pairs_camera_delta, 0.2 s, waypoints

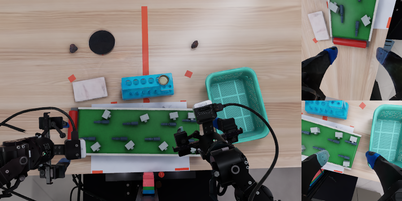R 122 67 711, -14 -31 94, 96 -26 6, 78. L -220 110 716, 23 -1 97, 4 100 0, 78. Camera 856, 1 -17 -99

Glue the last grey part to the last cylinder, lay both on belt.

done
